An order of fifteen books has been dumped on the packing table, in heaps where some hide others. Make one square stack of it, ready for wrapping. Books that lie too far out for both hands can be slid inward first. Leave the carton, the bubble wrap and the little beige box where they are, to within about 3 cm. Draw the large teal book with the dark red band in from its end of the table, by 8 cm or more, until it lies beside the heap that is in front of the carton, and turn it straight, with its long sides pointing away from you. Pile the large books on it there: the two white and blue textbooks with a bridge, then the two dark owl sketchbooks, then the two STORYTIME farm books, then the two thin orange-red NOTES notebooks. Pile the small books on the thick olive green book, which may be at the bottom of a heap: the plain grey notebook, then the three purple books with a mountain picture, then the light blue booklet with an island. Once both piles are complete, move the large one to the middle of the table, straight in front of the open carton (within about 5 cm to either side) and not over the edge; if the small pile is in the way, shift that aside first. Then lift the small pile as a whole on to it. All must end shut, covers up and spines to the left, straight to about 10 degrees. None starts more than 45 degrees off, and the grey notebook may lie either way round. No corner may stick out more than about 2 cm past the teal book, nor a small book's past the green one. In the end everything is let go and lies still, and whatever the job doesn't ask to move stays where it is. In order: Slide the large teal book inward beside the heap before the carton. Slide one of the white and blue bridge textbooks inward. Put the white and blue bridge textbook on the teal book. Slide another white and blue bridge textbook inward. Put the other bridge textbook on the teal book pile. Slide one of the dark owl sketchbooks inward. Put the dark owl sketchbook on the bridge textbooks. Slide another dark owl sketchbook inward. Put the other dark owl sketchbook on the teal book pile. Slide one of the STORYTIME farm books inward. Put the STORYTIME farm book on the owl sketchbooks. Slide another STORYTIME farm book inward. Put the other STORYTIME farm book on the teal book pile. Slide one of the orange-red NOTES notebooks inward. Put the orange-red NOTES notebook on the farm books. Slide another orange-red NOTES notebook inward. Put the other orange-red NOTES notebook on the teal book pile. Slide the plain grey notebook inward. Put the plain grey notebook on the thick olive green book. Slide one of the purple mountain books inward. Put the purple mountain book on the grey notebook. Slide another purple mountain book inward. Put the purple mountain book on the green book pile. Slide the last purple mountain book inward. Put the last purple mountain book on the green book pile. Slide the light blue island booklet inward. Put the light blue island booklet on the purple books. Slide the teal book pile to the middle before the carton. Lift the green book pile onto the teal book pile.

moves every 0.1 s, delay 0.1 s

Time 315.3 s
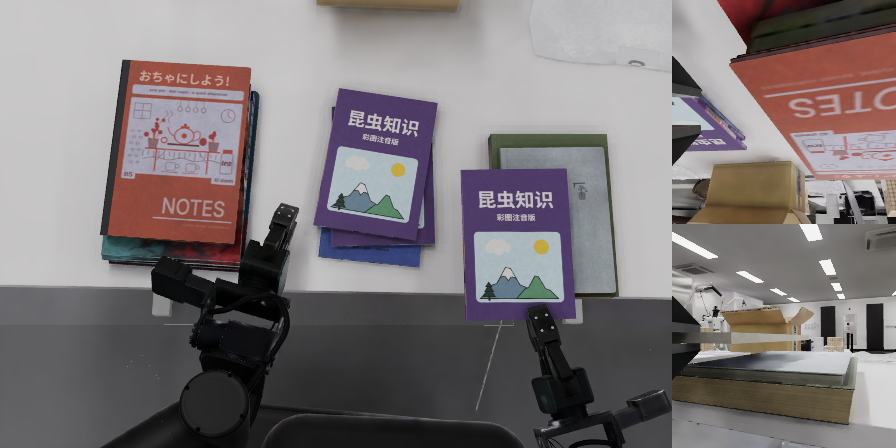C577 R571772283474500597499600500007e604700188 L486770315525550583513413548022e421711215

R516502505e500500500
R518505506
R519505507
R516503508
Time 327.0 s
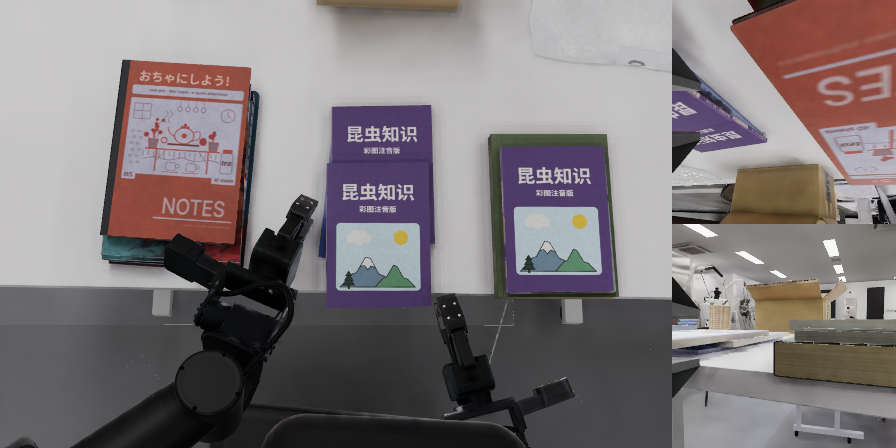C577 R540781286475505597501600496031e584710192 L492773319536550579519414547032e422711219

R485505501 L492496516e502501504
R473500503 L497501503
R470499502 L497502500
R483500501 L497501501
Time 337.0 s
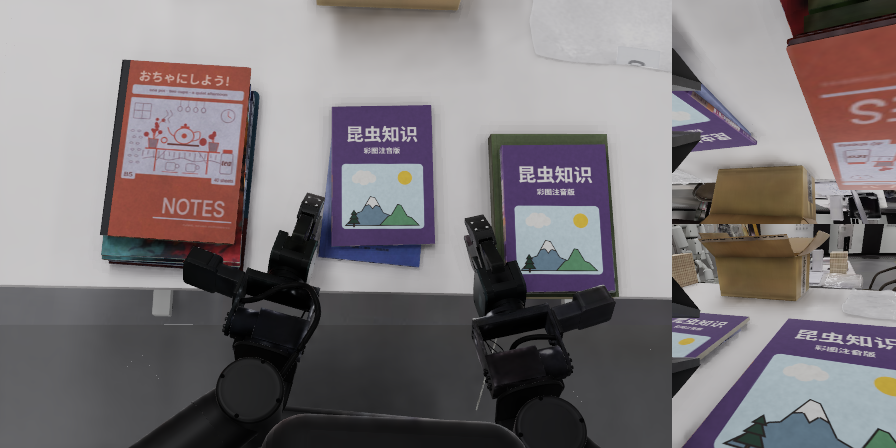C577 R549769311481544588510590457031e598706199 L495775319524549584513413548032e433715216

R490508510497498499500 L504502497
R493506509498498499500 L504502497500499499500
R493505507 L503501498
R496505505499499500500 L502501498
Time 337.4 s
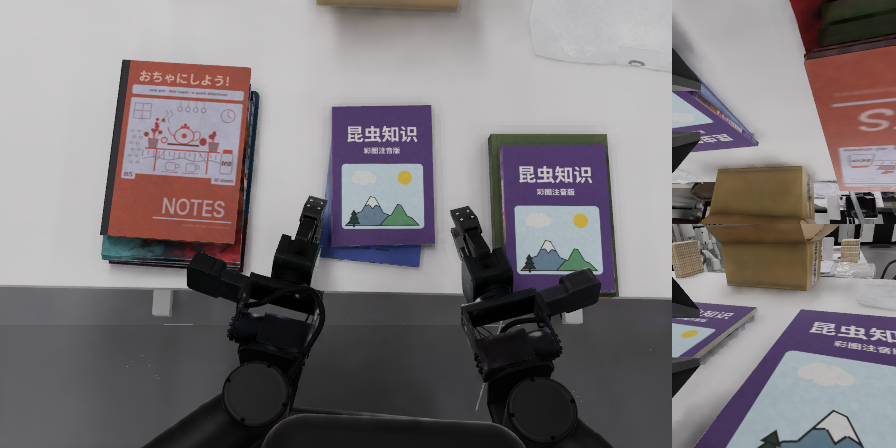C577 R545773314478547585512588454031e596708204 L496775318523549584512413548032e434715215

R494504504 L502501498499499500500
R495503504499499500500 L502501498
R495504504498499500500 L503501498e499500505
R496504504 L503501498e498500506
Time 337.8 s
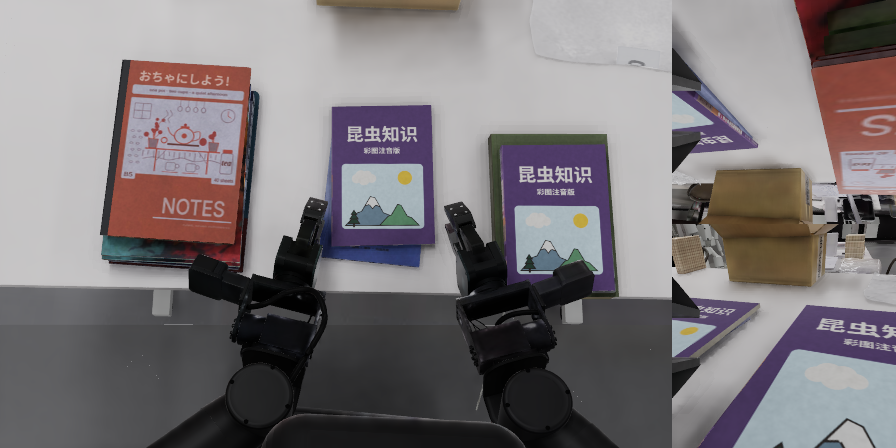C577 R543775316477549584513587453031e595709206 L496776317522550584511413549032e435715215

R497502503 L503499501
L502499501
hold
hold
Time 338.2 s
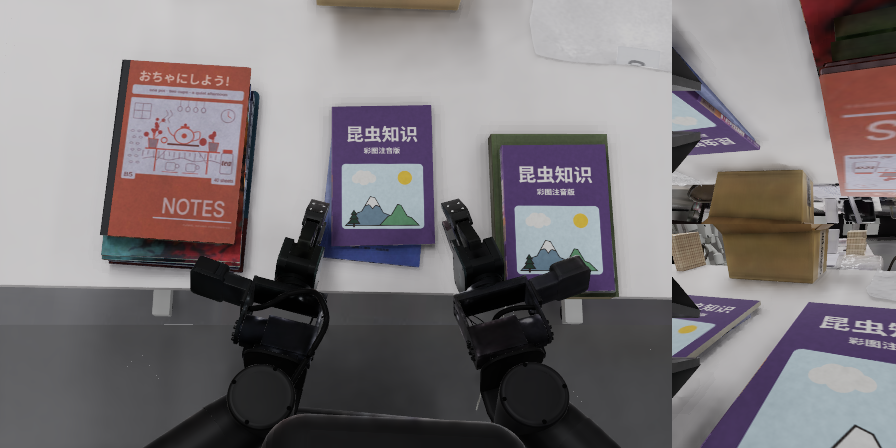C577 R543775317477550584513587452031e594709207 L496776317522550584512413549032e434715216

hold
R499508499 L500508500
R499517500 L500517500
R495512499 L504513500
R492503500 L508503501
R491499500 L510499501
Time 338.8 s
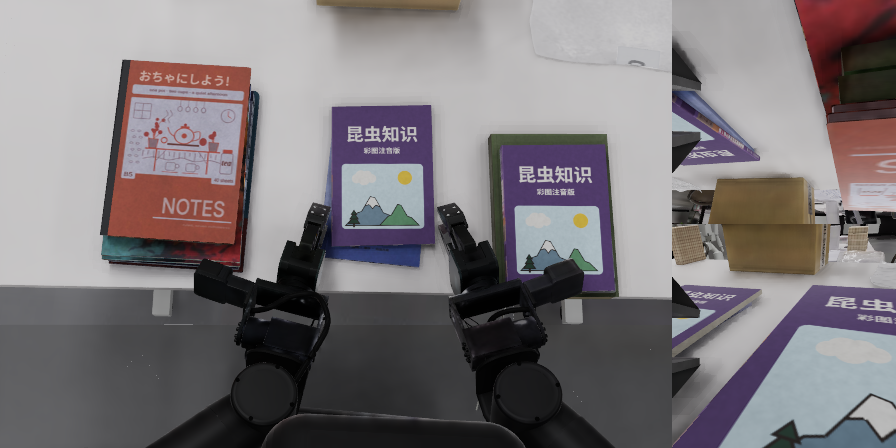C577 R541780317477550584513587452031e592710208 L497780317522550584512413548032e436716217

R492500500 L510500500
R493500496 L508500496
R494500491 L507499491
R494500479 L507499480
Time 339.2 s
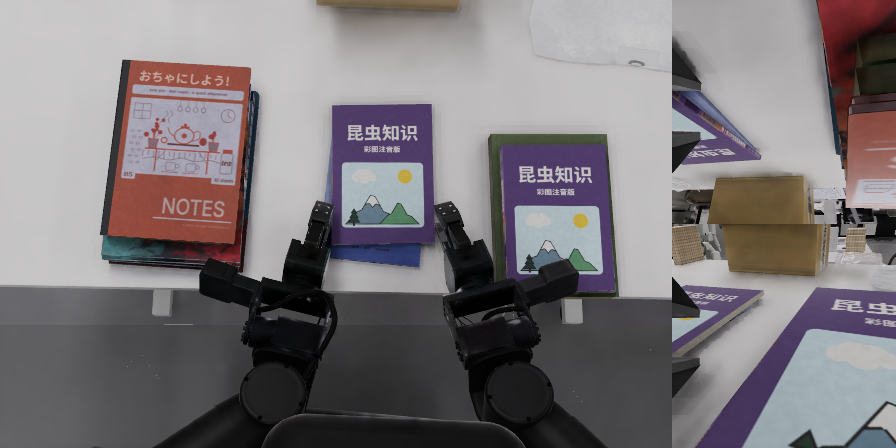C577 R540780317478550584513587452031e591711207 L498780317520550584512413548032e438716217

R494500469 L508500471e492497488
R494500464 L508501466e491497486
R495500464499500500500 L508500466500503499500
R494500465e500496473 L508500466
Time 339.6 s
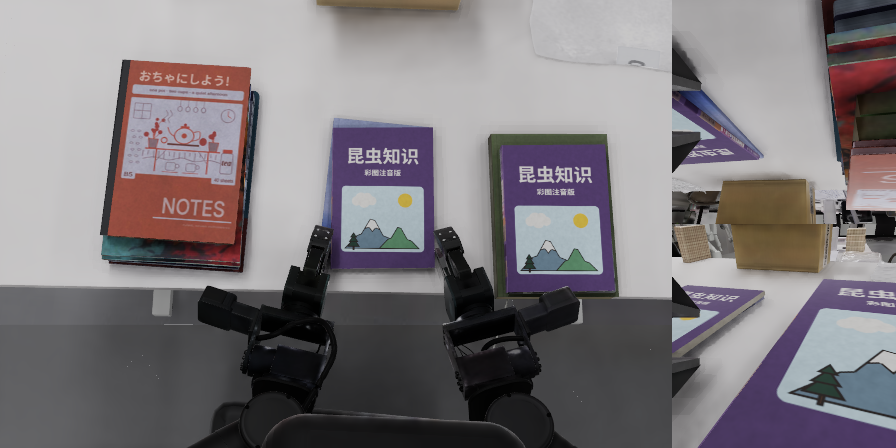C577 R540780307479550584514587452031e592709201 L498780307521550584512413548032e435715212

R493500465 L506500466
R495500470 L507500471
R495500475 L508500475
R494499485 L507500485
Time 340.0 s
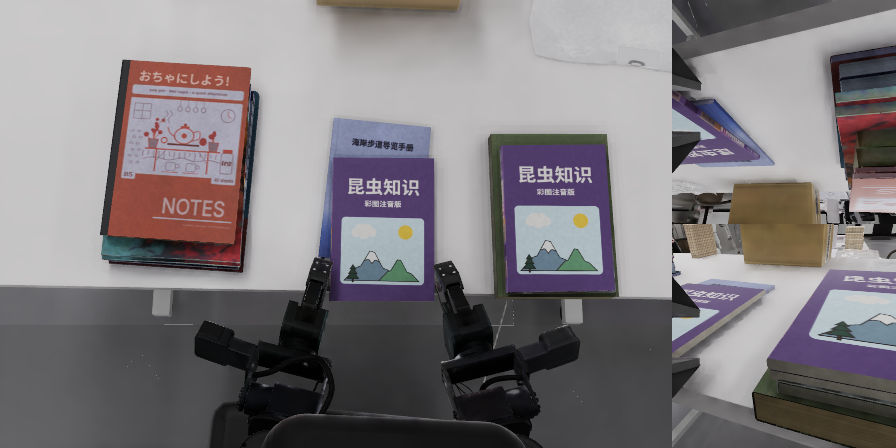C577 R540780295480550584514586452031e593707193 L498780296521549584513413548032e433713206

R494499493 L507500493
R501498497 L499499496
R508498497 L492498496
R508498493508500503500 L492492507
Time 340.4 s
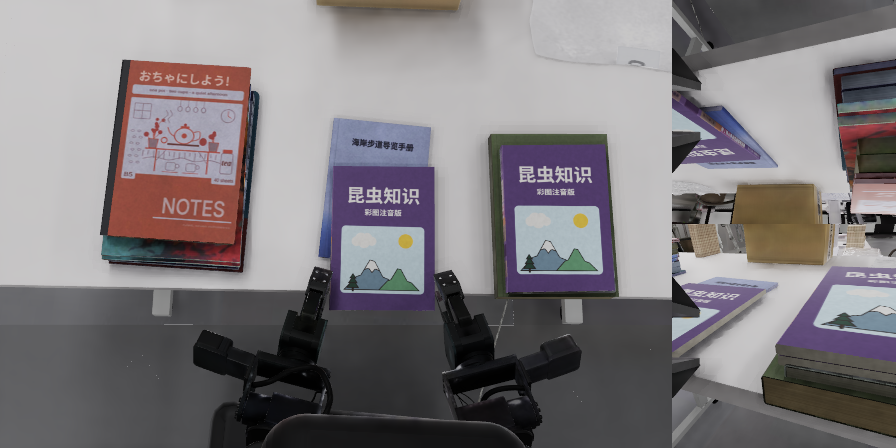C577 R540780293479550584513586451031e594706191 L497780294523550584512413548032e431713205

R506498489515501505500 L494486519
R503507483514500505500 L497485529
R503508485514500504500 L496489532
R503510488515501504500 L495492533
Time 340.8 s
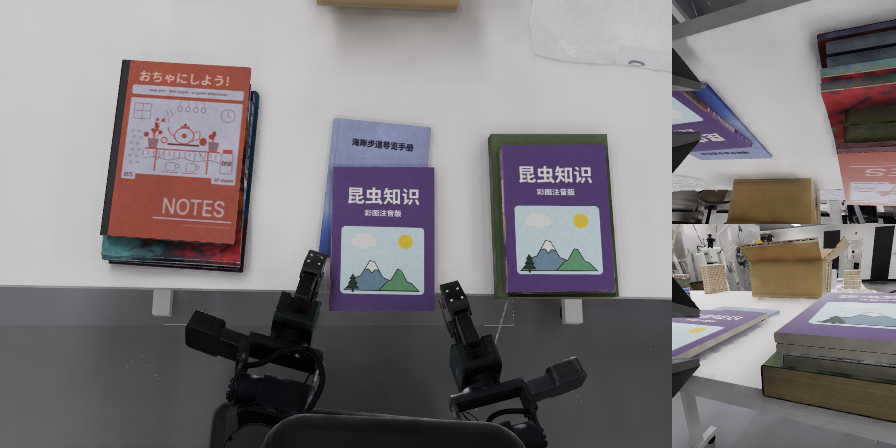C577 R542778289476529592507596471031e592706188 L496776301523550583512414549032e429713208

R502512489515501504500e475510502 L496493533501499500500e506504514
R502514494515500504500 L496495533e508504514
R503515498516500505500 L496496532
R488510503509501502500 L496497520
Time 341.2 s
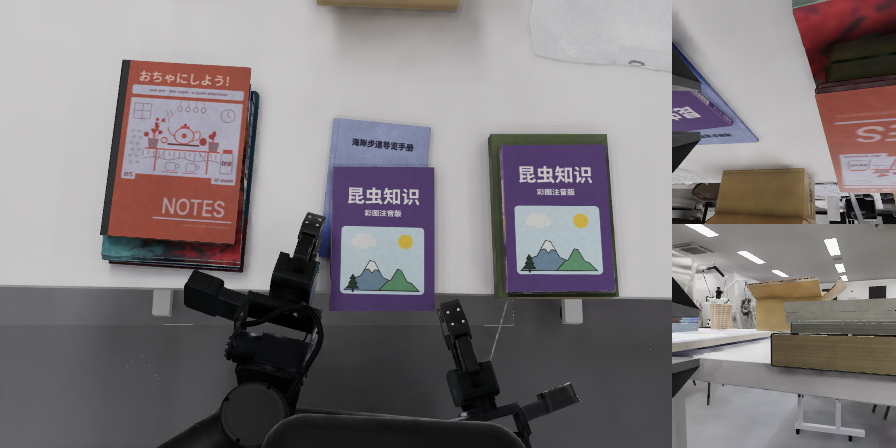C577 R542782285474508596502600492031e584710190 L495774312523550584512413548032e431714213

R475505505 L498497508
R471499503
R485500501
R488500501
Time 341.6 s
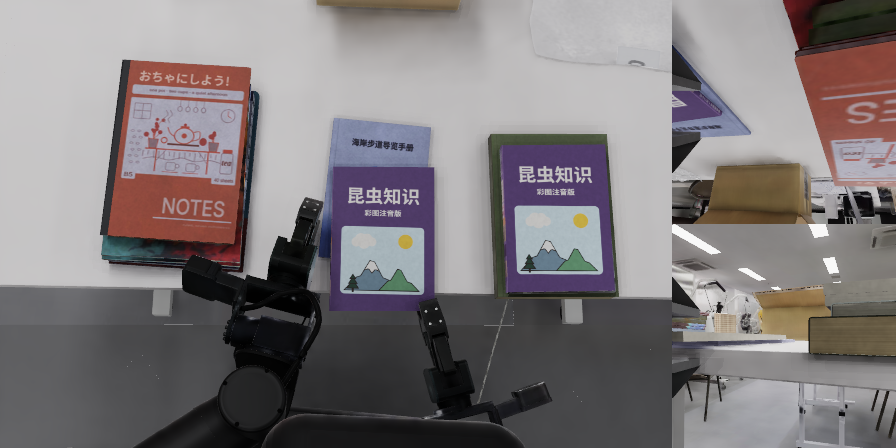C577 R534784286475500597500600500031e575713195 L494773317522549584512413548032e431714216

R488501501
R486500501
R489500501
R491500500e500501506
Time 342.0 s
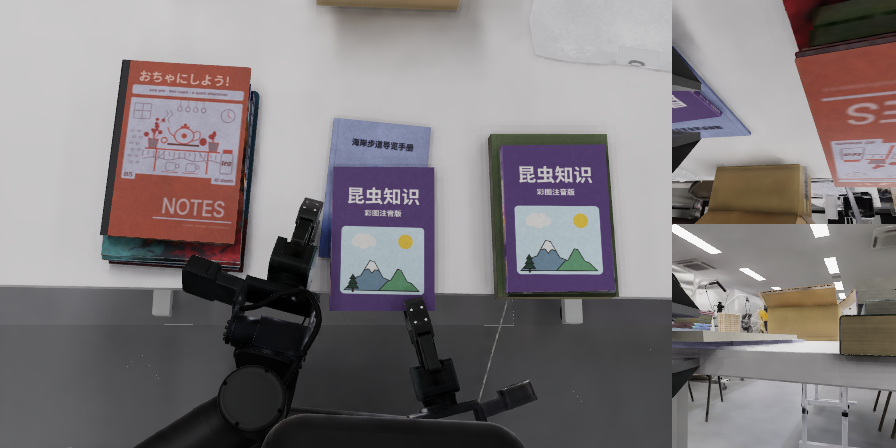C577 R529784287475500597500600500031e571714196 L494773317522549584512413548032e431714216

R493500500e501501506
R492498501
R494499501
R492500500
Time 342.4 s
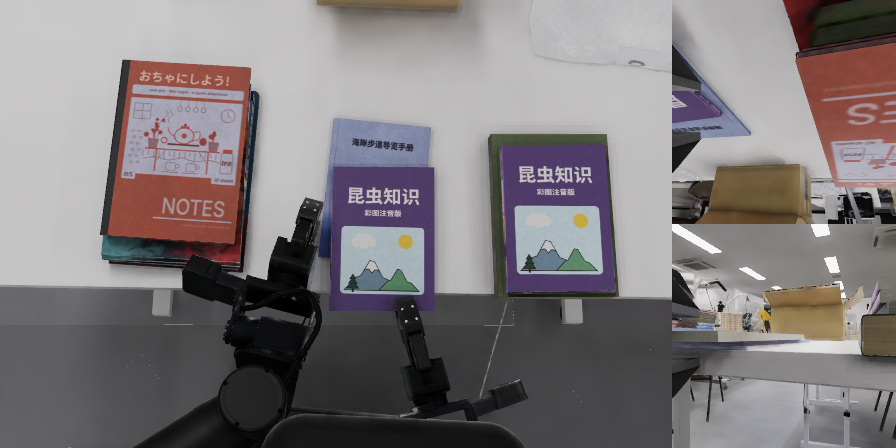C577 R526784287475500597500600500031e570714198 L494773317522549584512413548032e431714216

R496500500
hold
hold
hold
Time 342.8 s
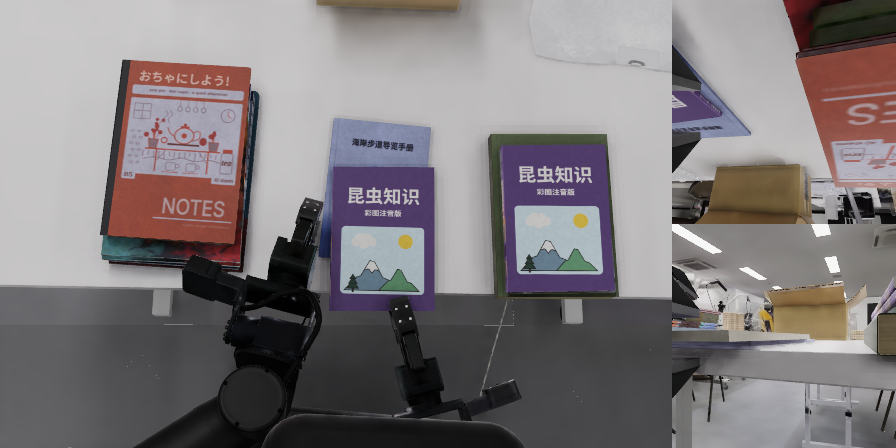C577 R524784287475500597500600500031e569715198 L494773317522549584512413548032e431714216

R500500501500500500469
R500500500500500500469
R500500500500500500481
R500500500500500500494
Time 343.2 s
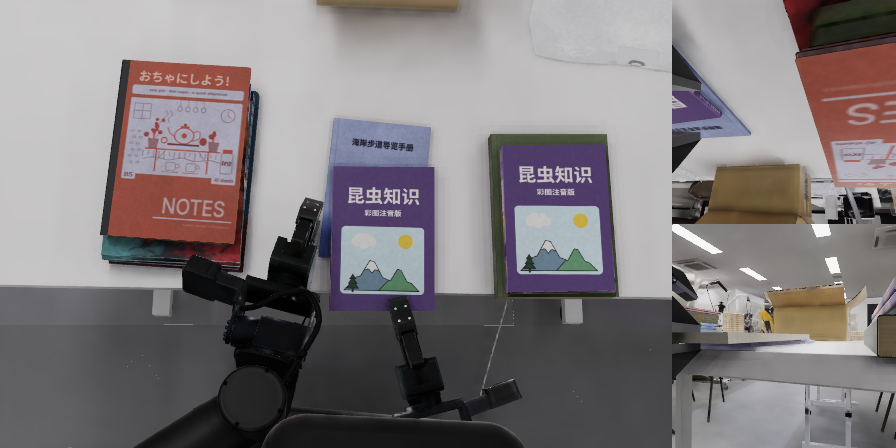C577 R524784287475500597500600500007e569715198 L494773317522549584512413548032e431714216

R500500500500500500494
R500500500500500500494
R500499500
R500498500
R517484500
R533470500
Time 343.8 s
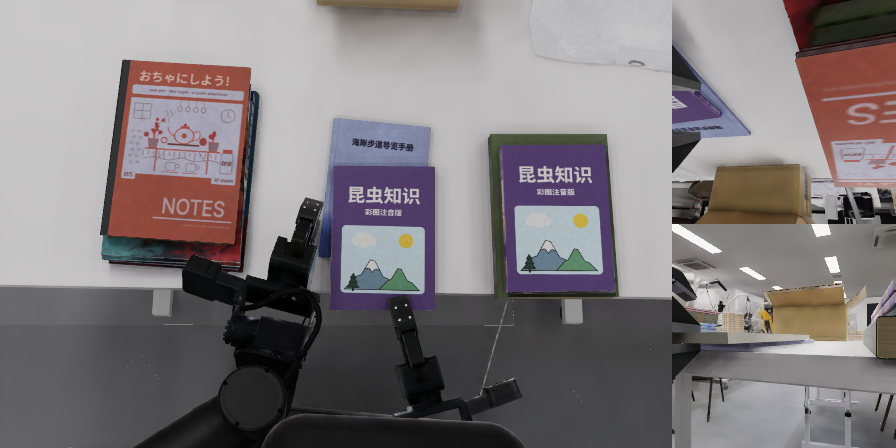C577 R525783287475500597500600500007e571714197 L494773317522549584512413548032e431714216

R540473500
R535481499
R532484500500499500494
R534486500
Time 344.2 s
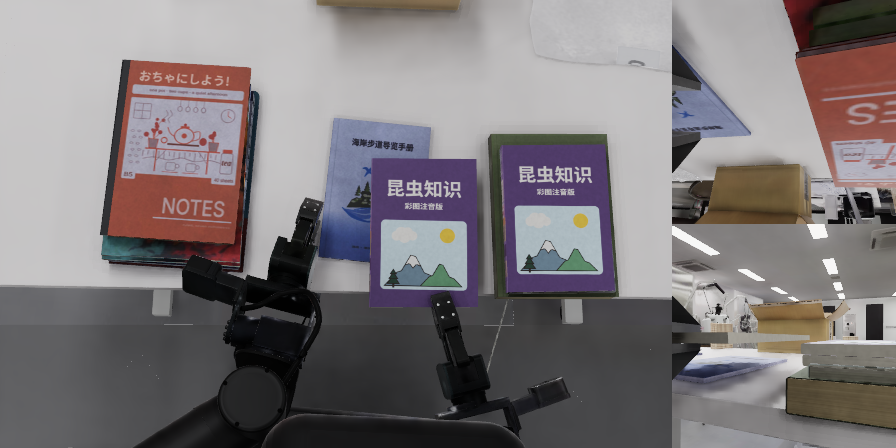C577 R538774287475500597500600500007e585710191 L494773317522549584512413548032e431714216

R535487501
R535488501
R535489501
R535491500
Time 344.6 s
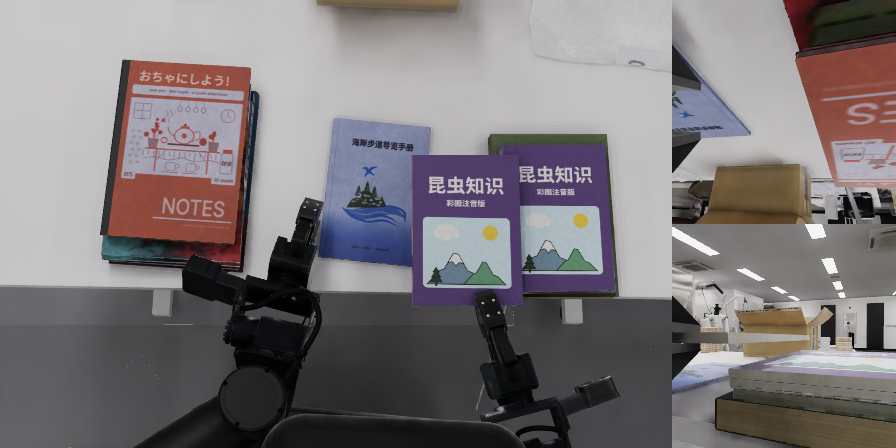C577 R554769287475501597500600499007e598704189 L494773317522549584512413548032e431714216

R535491500501499500494
R536494501
R537497501
R535499501
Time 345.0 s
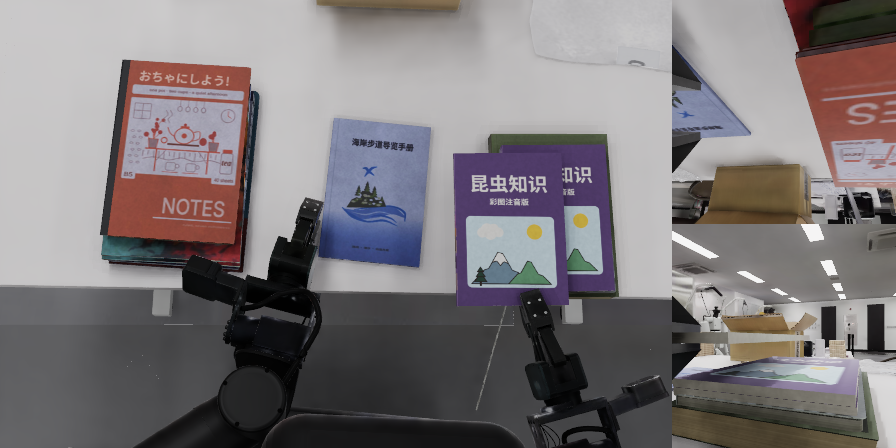C577 R566767287474500596500600500007e606699188 L494773317522549584512413548032e431714216

R522500500
R518504500e501499499
R517508499e498501500
R519509500500500500494
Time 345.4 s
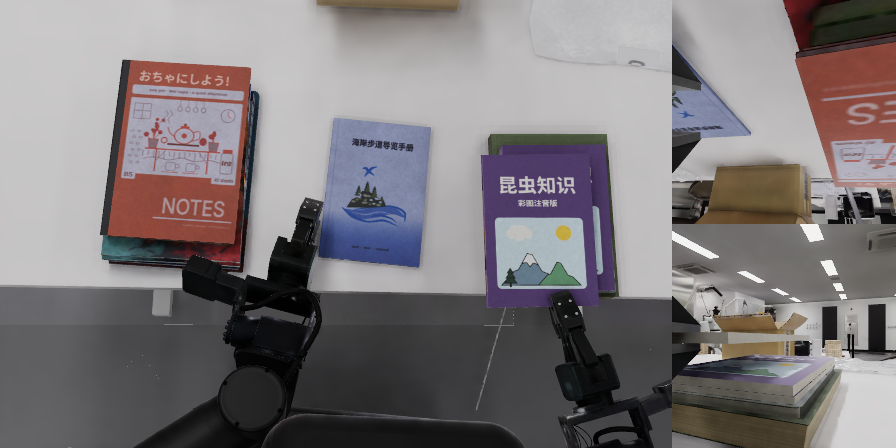C577 R577768287473500596500600500007e609696189 L494773317522549584512413548032e431714216

R514507501
R512504502
R510503502
R508502502
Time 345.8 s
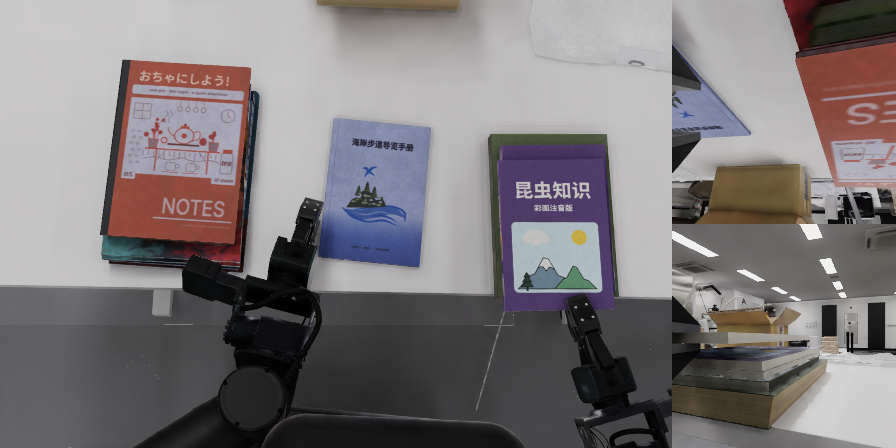C577 R583771286473501596500600499007e609697191 L494773317522549584512413548032e431714216

R507501501
R504503501
R501505501
R499505501
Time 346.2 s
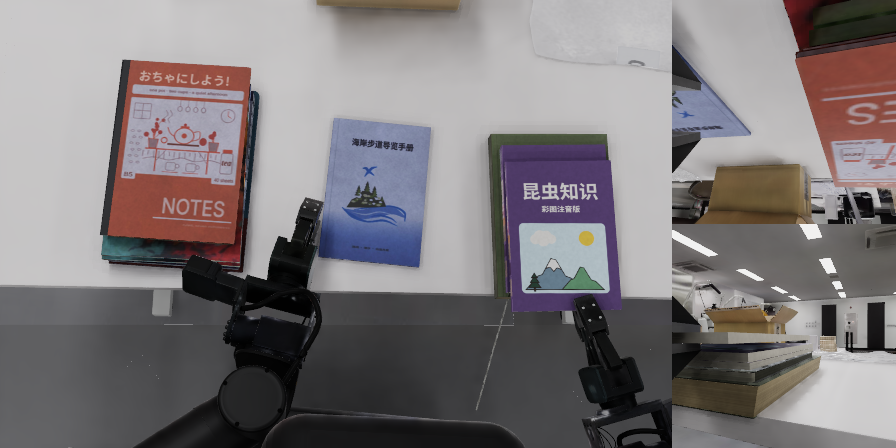C577 R585773286473501596500600499007e609697192 L494773317522549584512413548032e431714216

R498502501
hold
hold
hold
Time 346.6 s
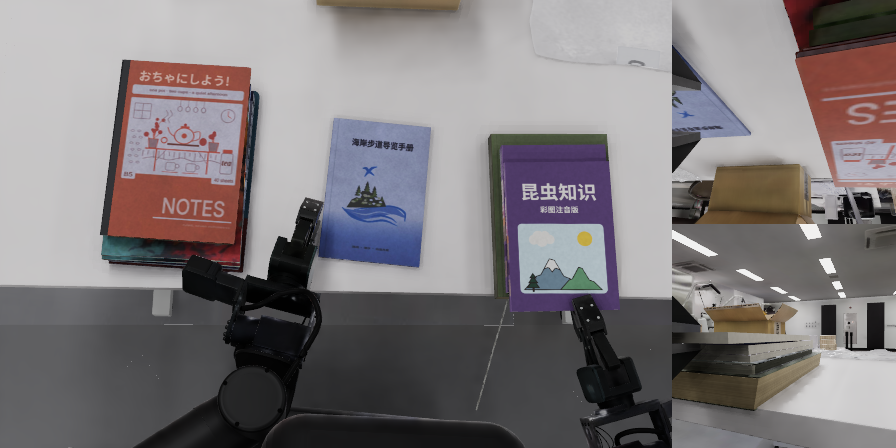C577 R585774286473500596500600500007e608698192 L494773317522549584512413548032e431714216

R500499494501500500525
R500499487501500500525
R498499474496504499519
R496496466493509499505
R495497465493509500500
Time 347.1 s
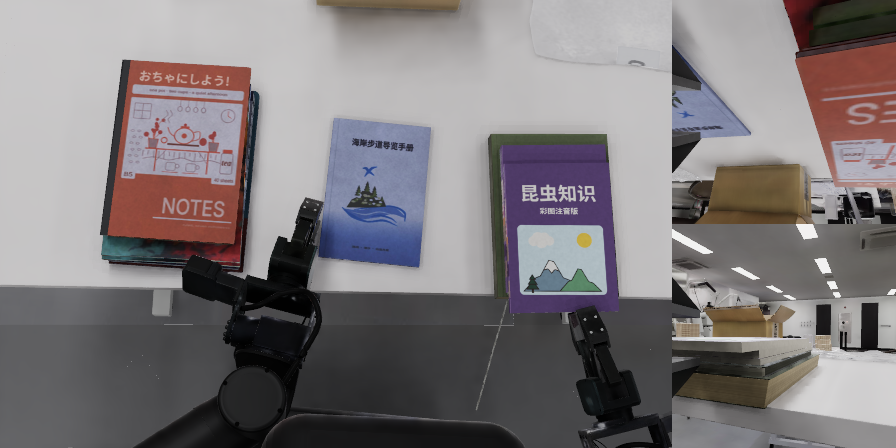C577 R585772280478502597501600498030e609696188 L494773317522549584512413548032e431714216

R494497483493509500500
R494495499493510499500
R491492505493511500500
R491493505493511500500
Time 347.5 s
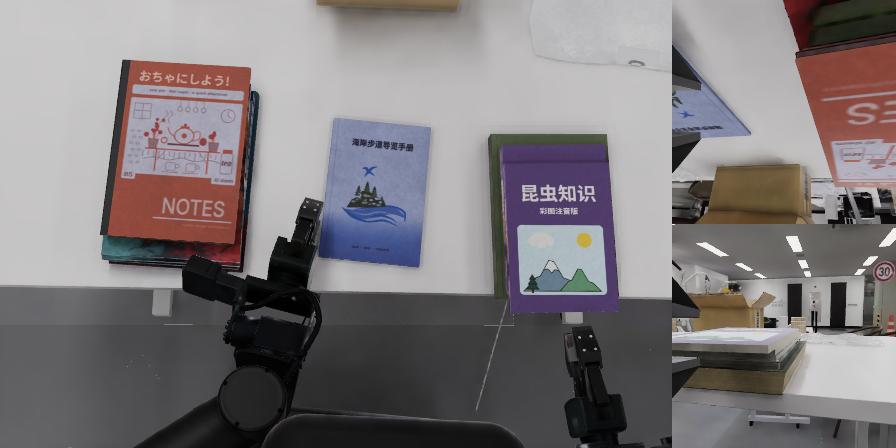C577 R583771276492513599502599487031e607693180 L494773317522549584512413548032e431714216

R493495512497506500500
R496498518e492507502
R500499513e495505502
R502500511
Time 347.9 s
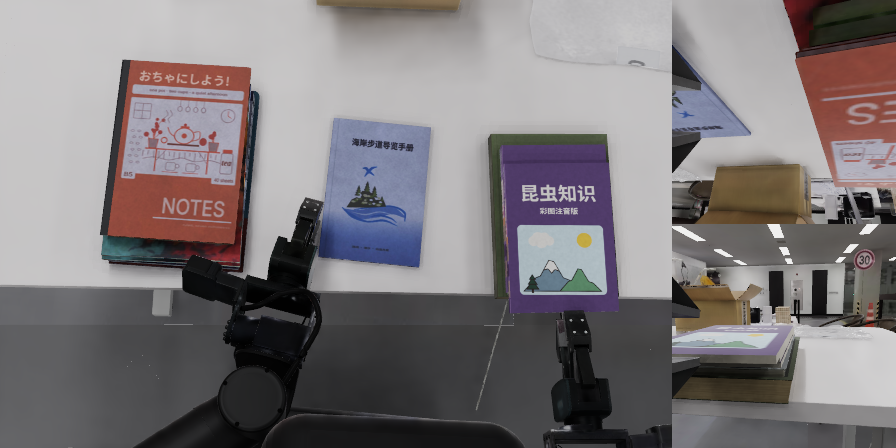C577 R580769281499517599500599483031e604695178 L494773317522549584512413548032e431714216

R500502512
R500500514
R499500511
R499500509
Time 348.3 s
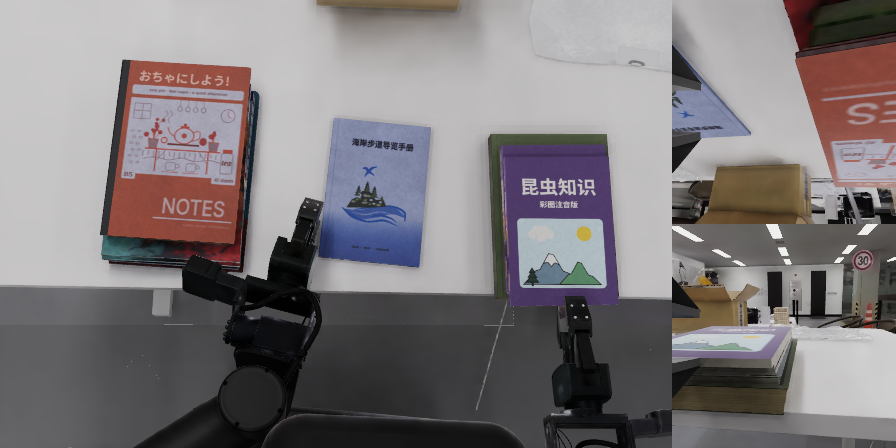C577 R581769285499517599501599483031e603697180 L494773317522549584512413548032e431714216

R499501507
R500501507
R499501507
R499501507
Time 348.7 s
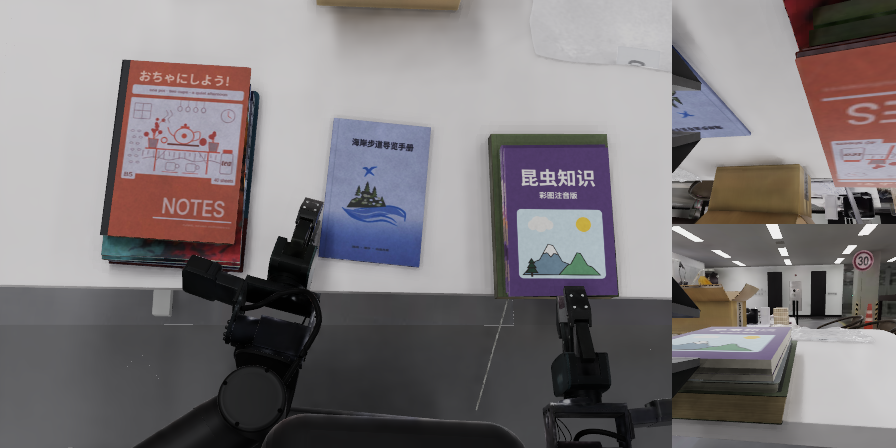C577 R581769288499517599501599483031e603698182 L494773317522549584512413548032e431714216

R499501504
hold
hold
hold
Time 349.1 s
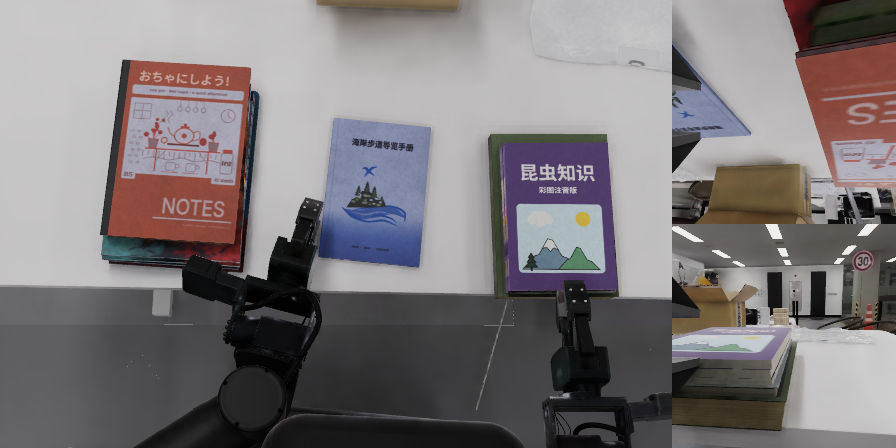C577 R581769290499517599500599483031e603698182 L494773317522549584512413548032e431714216

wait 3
R501498488 L500502499
R502497476 L499503498500501500500
R489494486496499500500 L499504498
R475490504494497499500 L497504498500502501500
R468485513495497500500 L497504497
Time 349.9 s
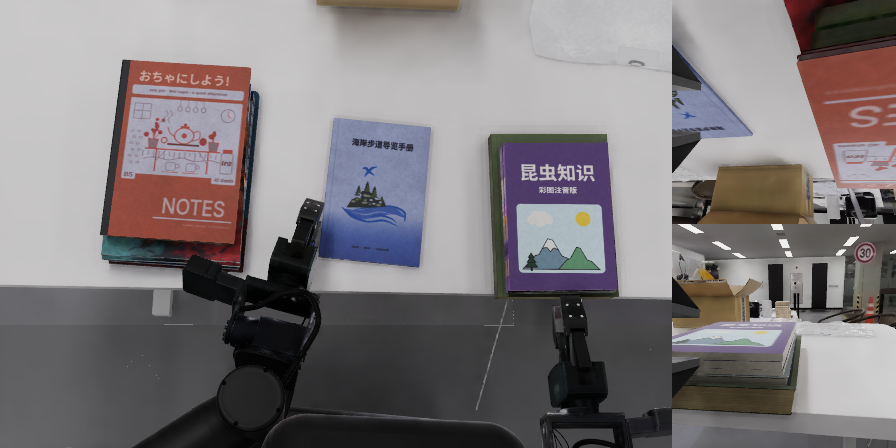C577 R577768285498521598501598479031e603696180 L495774316524549584512413548032e431714216

R469488515495497500500 L497504497500501501500
R467490516495497500500 L498504497499502500500
R467491516495497500500e487511505 L498505497
R467494517495497500500e484513506 L497503498500501501500
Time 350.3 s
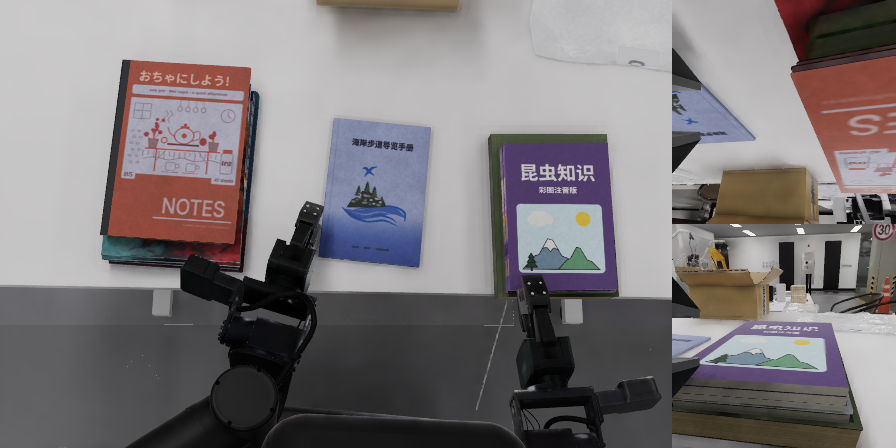C577 R564765291494530595504595470031e602699182 L494775316526550583514413548032e429714216

R469498518495498500500 L498504497500502500500
R468498519495498500500 L498504496
R469504519495498500500 L497505497500501501500
R472510519495497500500 L498504497500502501500
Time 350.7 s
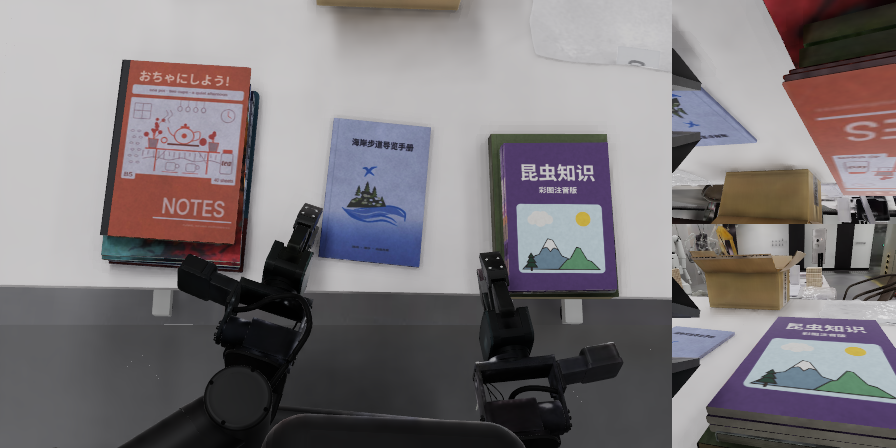C577 R551765298490539592505592462031e595704187 L494776315527549582514413547032e428713216

R475511518495497500500 L497504497
R484505513 L498503498
R489507510498499500500 L499502498
R492513508497499499500 L499503497500501500500
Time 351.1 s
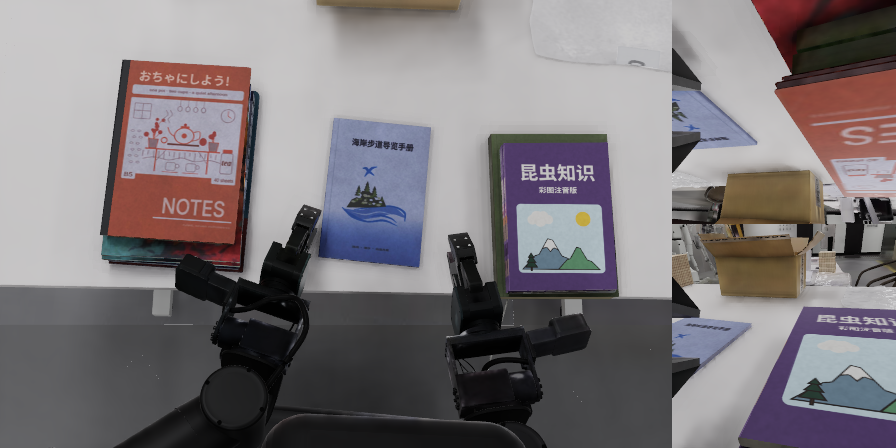C577 R543769304488544589506590457031e591708193 L493777315528550582516413547032e427713216

R492512508498499499500 L499503497
R493510506498499500500 L498503498
R495508505 L498503498
R496506504499499500500 L498503498
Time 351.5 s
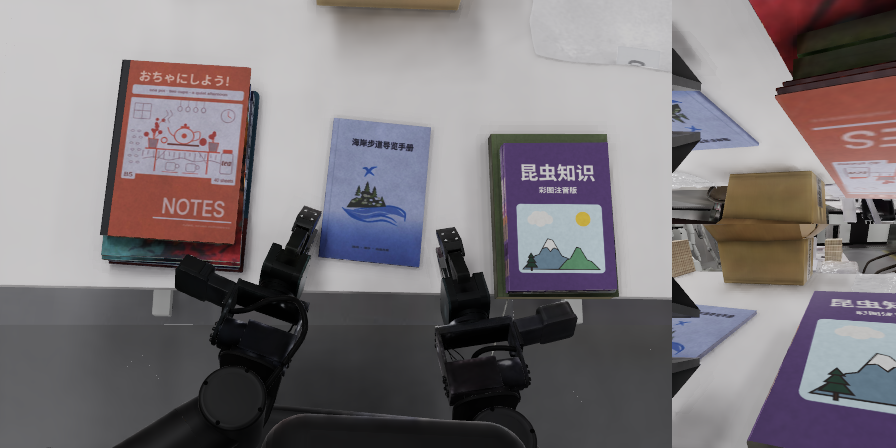C577 R540774307486547587508588453031e588711197 L493777314529549582516413547032e427713216

R496505503 L499502498500501500500
R497505503498500500500
R496505503
R496504504499499500500
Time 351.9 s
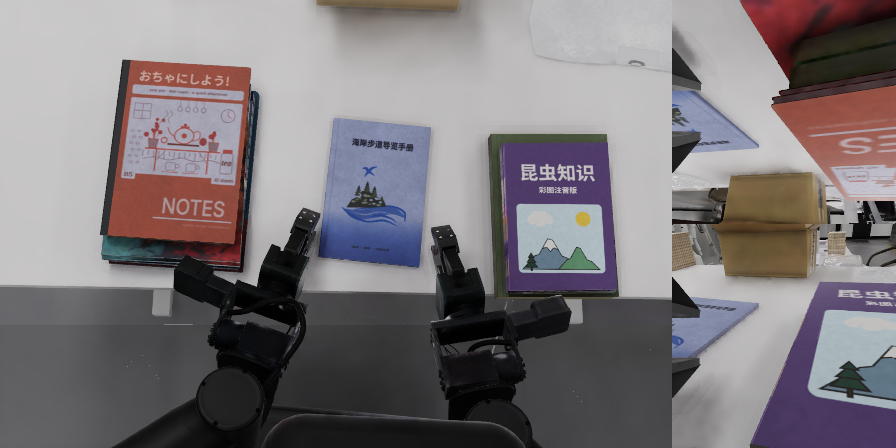C577 R539776309486549586508587451031e586711199 L493778314530549582516413547032e426713216

R498503502
hold
hold
hold
